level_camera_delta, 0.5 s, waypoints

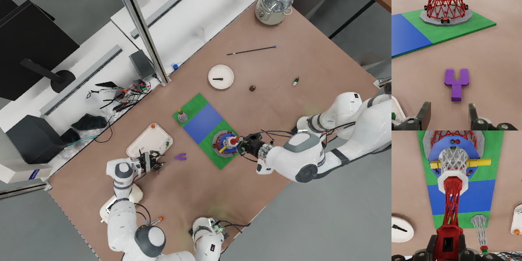R 221 798 64, -33 87 37, -75 0 -67, 24. L -223 1110 -45, 83 54 14, 17 -1 -99, 43. Camera 1181, 0 99 14, 100 0 0

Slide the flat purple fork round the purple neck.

R500500500500500500476 L498501494500502502501
